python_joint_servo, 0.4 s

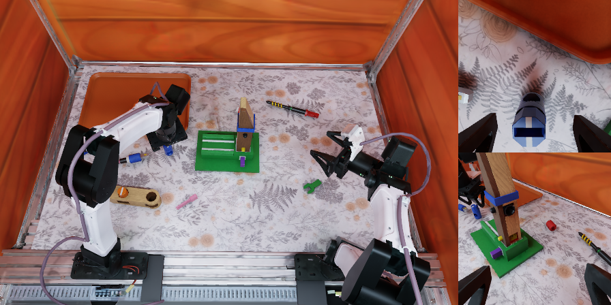R joints -23 61 34 -13 -68 -38, 288 -266 212, 65 72 -25, 74 -67 0, 77. L joints -24 110 79 -49 -11 -50, 374 180 66, 23 11 -97, 44 -90 0, 58. Camera -146 5 957, 48 -2 -88, 0 -100 3
right.servo_j([-0.407, 1.064, 0.589, -0.226, -1.187, -0.664])
right.gripper.move(0.077)
left.servo_j([-0.426, 1.911, 1.374, -0.855, -0.201, -0.867])
left.gripper.move(0.058)

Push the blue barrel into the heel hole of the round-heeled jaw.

right.gripper.move(0.078)
left.servo_j([-0.427, 1.915, 1.353, -0.849, -0.201, -0.883])
